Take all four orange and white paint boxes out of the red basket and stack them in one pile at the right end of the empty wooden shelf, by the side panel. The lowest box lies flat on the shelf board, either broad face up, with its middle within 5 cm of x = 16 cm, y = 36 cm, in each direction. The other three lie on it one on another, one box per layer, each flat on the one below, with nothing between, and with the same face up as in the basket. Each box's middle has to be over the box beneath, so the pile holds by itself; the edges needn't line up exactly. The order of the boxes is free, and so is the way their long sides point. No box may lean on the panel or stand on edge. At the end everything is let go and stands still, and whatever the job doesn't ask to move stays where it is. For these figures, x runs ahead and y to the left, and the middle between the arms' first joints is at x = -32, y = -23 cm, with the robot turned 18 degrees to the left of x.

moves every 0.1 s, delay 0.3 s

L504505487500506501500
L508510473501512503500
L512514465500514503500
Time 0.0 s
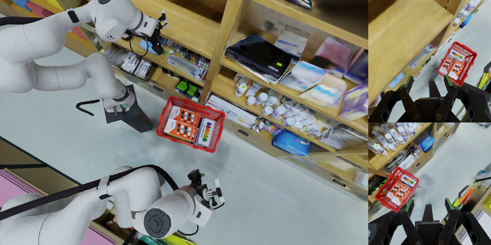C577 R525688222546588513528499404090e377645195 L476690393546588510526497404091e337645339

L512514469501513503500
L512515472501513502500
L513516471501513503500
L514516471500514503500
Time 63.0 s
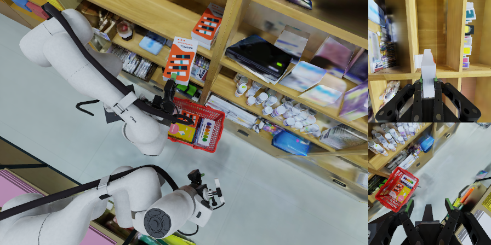C577 R525688222546588513528499404090e377645195 L491667339527498596499400498031e397618347

L511499528500506500490
L513499534500507501490
L513498533500507501490
L515499530501507500490
L515501530500506500490
L515500531500506500490
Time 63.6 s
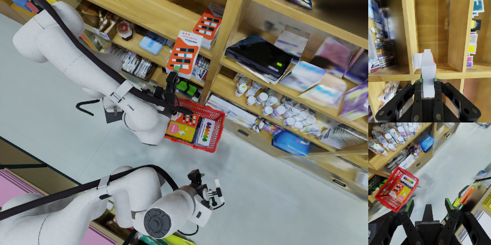C577 R525688222546588513528499404090e377645195 L495667349533498594499400498031e390618353

L515499530501508500490
L514501530500507500490
L514502531500506500490
L517500529500506500490
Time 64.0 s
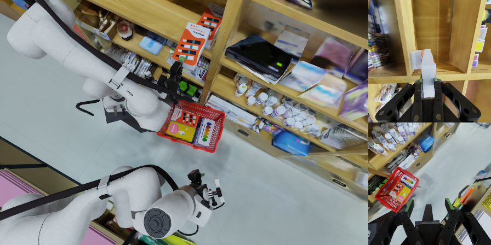C577 R525688222546588513528499404090e377645195 L501667361541498591499400498031e382619358

L516502529500506500490
L515502530500503500490
L515502529
L517503527
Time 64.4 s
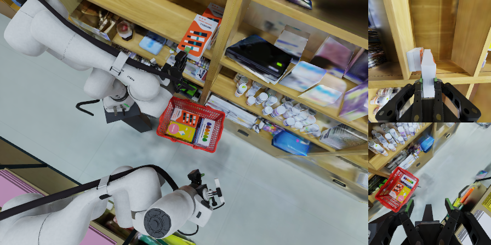C577 R525688222546588513528499404090e377645195 L507668374549498587499400499031e376620362

L518504528
L518503529
L514504523
L514505521
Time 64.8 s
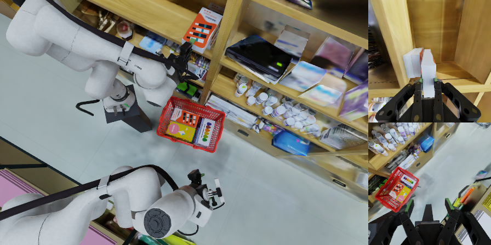C577 R525688222546588513528499404090e377645195 L513669386550498587499400498031e377620363

L514504521
L511506517
L505508506
L501504496
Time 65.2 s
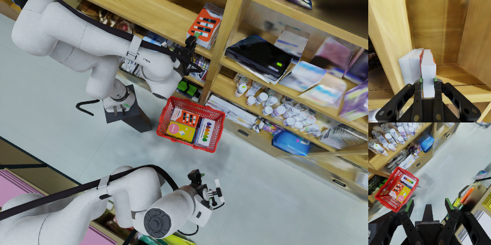C577 R525688222546588513528499404090e377645195 L519671397550498587499400498031e381619362

L499504499
L500503501499500500521
L500503501499500500521
L500503501499500500521
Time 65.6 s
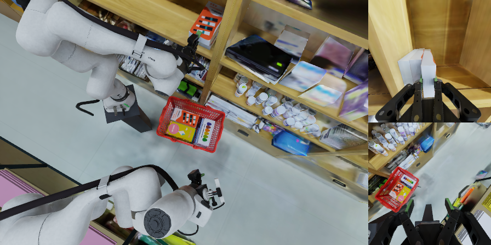C577 R525688222546588513528499404090e377645195 L521673398550497586499400498031e384618362

L500503500500500500515
L500503500500500501506
L500503500
L500503500
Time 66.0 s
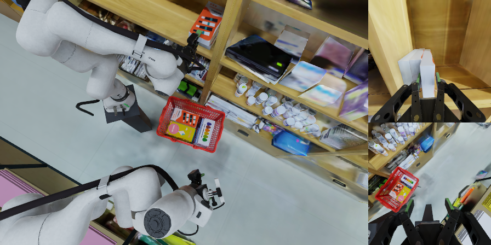C577 R525688222546588513528499404090e377645195 L521673398550497587499400498049e384618362

L500503500
L500502500
L500502500
hold
hold
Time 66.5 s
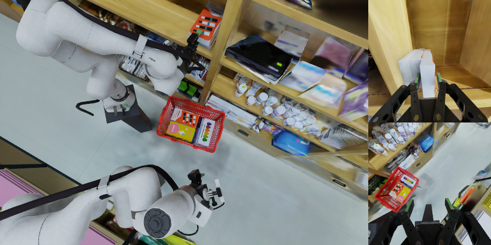C577 R525688222546588513528499404090e377645195 L521673398550497586499400497052e384618361

L493502489
L486502477
L486496474497500501500
L490491482493499503500
L501484497491499505500
L508479502492499505500
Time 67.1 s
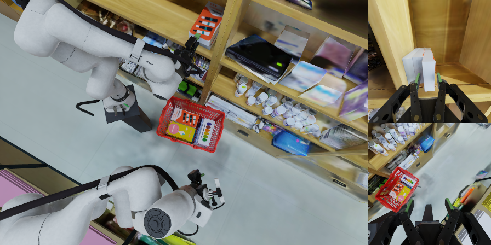C577 R525688222546588513528499404090e377645195 L517673391551499586500400499052e381619362

L510486510494499504500
L510494513495500503500
L509501515497500502500
L510501516497500501500
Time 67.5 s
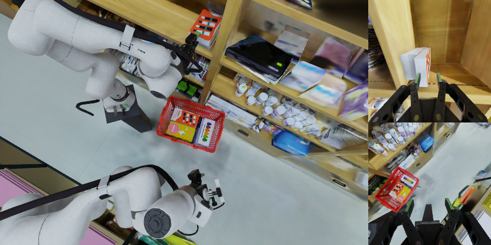C577 R525688222546588513528499404090e377645195 L518667391549510587505401509052e377620363

L511500516
L511501517498501501500
L507500512
L504500507
